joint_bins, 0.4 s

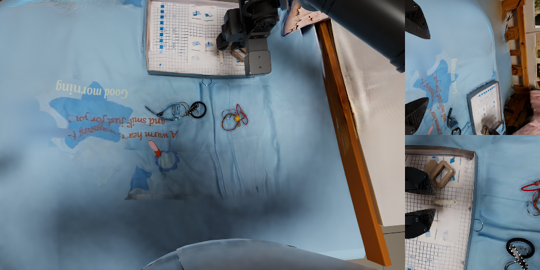R joints -64 -23 70 -64 62 -51 58, 551 -104 127, 27 5 -96, -8 100 3, 22. L joints 32 7 60 -140 2 45 -78, 268 431 280, 75 -35 -57, -40 -92 4, 92. Camera 157 41 680, 24 -9 -97, -7 -99 8

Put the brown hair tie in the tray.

130 125 128 122 125 126 130 62 128 128 128 128 128 128 128 255
